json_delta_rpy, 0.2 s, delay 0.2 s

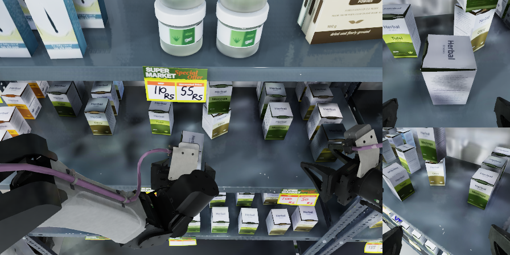R 244 -223 182, 77 54 -35, 56 -83 -4, 78. L 278 51 92, 90 -11 -41, -12 -99 -1, 85. Camera -82 34 672, 63 1 -77, 1 -100 0

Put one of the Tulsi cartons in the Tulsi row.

{"right": {"position": {"x": 0.0, "y": -0.6, "z": 0.0}, "grip": 0.88}, "left": {"position": {"x": 22.2, "y": -7.8, "z": -8.3}, "rotation": {"roll": -0.6, "pitch": -0.2, "yaw": -0.3}, "grip": 0.96}}
